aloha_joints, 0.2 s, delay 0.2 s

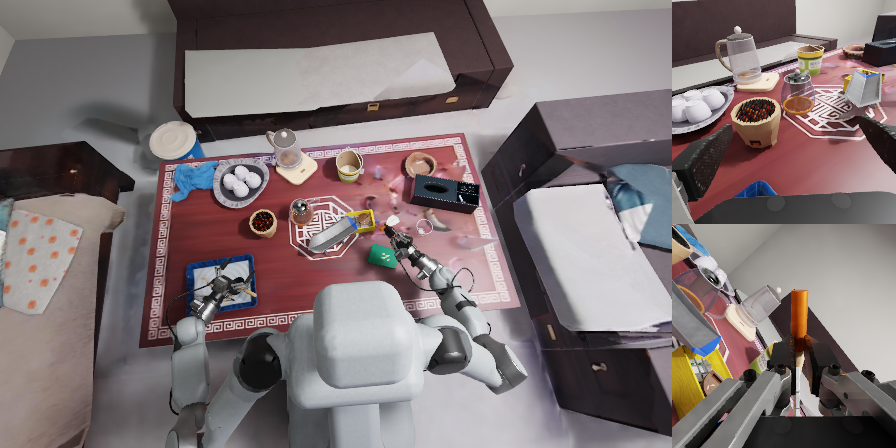R joints -83 48 20 94 -23 40 9, 447 -184 230, 78 63 8, 34 -52 79, 12. L joints 112 -53 -60 -100 -41 -14 48, 338 372 218, 82 -51 -26, -53 -85 0, 100. Camera 0 40 1411, 37 -2 -93, -7 -100 0
[1.953, -0.918, -1.052, -1.753, -0.713, -0.239, 0.838, 1.00, -1.448, 0.831, 0.354, 1.642, -0.407, 0.705, 0.151, 0.12]

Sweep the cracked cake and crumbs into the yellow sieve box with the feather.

[1.953, -0.918, -1.052, -1.753, -0.713, -0.239, 0.838, 1.00, -1.490, 0.700, 0.453, 1.541, -0.984, 0.723, 0.578, 0.00]
